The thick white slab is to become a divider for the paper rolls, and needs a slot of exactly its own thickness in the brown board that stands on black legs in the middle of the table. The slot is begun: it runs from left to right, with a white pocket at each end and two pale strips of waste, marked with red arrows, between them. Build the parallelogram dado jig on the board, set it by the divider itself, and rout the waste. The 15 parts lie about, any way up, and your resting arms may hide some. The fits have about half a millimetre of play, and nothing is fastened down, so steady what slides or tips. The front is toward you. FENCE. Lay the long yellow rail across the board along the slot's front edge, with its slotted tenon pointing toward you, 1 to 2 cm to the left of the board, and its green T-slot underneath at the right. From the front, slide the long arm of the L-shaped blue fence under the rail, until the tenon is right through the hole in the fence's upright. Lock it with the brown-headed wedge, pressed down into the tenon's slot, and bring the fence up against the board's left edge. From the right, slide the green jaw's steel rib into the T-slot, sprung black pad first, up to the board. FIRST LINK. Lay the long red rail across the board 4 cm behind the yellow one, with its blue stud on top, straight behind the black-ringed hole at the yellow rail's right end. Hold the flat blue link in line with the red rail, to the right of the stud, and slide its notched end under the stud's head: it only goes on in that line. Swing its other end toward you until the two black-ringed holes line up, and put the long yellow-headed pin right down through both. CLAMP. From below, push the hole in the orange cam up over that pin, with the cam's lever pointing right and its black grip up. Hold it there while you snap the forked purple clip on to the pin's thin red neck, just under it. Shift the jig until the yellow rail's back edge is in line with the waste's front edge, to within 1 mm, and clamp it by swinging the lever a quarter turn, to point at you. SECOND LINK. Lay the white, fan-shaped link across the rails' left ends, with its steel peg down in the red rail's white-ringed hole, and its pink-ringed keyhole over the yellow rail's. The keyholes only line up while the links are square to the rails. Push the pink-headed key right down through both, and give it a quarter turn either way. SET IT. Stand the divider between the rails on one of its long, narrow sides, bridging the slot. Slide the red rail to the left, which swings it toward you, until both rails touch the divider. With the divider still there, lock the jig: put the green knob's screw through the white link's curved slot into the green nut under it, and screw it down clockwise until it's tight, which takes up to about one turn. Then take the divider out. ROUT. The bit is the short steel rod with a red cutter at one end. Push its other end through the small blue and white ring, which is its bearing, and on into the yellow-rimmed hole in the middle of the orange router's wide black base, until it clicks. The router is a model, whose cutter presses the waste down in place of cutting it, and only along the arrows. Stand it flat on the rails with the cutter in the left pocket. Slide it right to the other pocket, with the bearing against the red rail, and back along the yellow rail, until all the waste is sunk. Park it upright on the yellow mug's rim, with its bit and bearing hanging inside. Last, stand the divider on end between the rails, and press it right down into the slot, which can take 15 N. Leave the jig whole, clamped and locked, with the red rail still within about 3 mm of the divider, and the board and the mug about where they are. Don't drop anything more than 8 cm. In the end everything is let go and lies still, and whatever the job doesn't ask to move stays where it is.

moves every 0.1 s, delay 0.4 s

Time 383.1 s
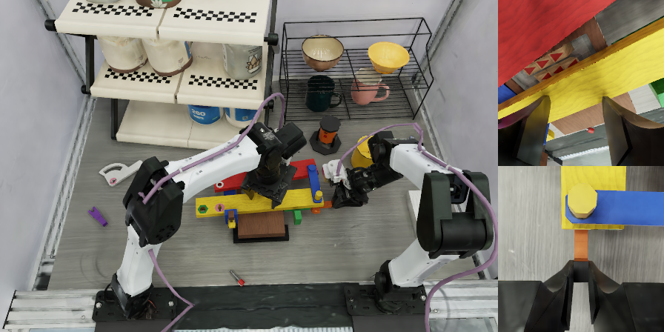C558 R554725357428569497492496600014 L509716356509598517591499458057

R501493500 L502508498
R501493500 L502508498
R501494500 L502508498
R501495500 L503508498
